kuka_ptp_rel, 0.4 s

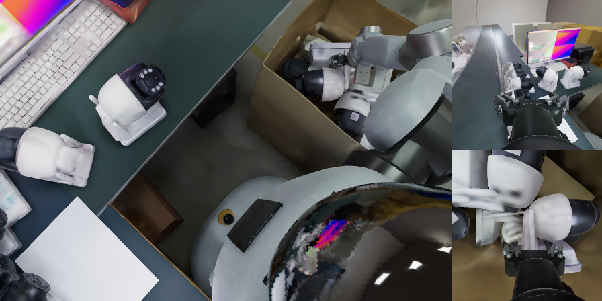R joints -65 41 -27 34 -64 13 -5, 157 -653 -283, 14 -19 -97, 80 59 0, 77. L joints 141 -54 -112 -122 -52 34 52, 299 462 353, 76 -31 -57, -38 -93 0, 102. Camera 113 25 1047, 12 -14 -98, -76 -65 0

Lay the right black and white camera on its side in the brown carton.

R: PTP_REL {A1 -4.86, A2 -7.04, A3 1.71, A4 13.06, A5 3.61, A6 -2.90, A7 -4.85}
R: GRIP(78.0)
